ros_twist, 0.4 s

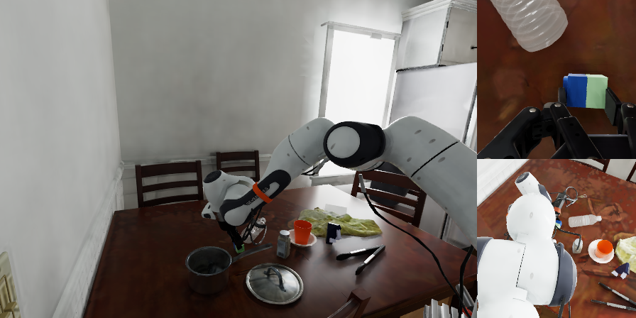R 715 -135 45, -4 -41 -91, -89 42 -15, 42. Camera 182 574 601, 59 -78 -22, -79 -61 3

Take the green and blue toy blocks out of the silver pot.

twist: {linear: {x: -0.001, y: 0.001, z: -0.014}, angular: {x: 0.00, y: 0.00, z: 0.01}}
gripper: {position: 0.003}
